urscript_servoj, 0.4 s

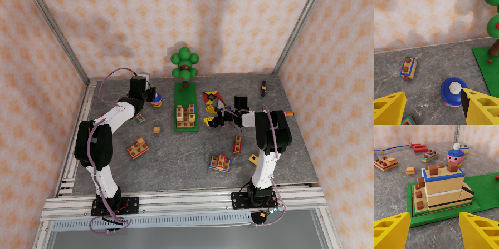R joints 3 112 56 16 -66 -38, 402 -127 88, 25 93 -27, 97 -26 -1, 55. L joints -14 107 78 -4 -13 -3, 522 180 165, 84 -3 -54, -8 -99 -7, 61. Camera -175 4 956, 52 -3 -85, -5 -100 0
servoj([0.0583, 1.9600, 0.9758, 0.2769, -1.1537, -0.6632]) # right
rq_move(103) # right
servoj([-0.2505, 1.8679, 1.3533, -0.0745, -0.2283, -0.0566]) # left
rq_move(88) # left

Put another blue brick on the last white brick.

servoj([0.0523, 1.9633, 0.9848, 0.2714, -1.1837, -0.6667]) # right
rq_move(102) # right
servoj([-0.1116, 2.0346, 1.5562, -0.1478, -0.0273, 0.0418]) # left
rq_move(86) # left
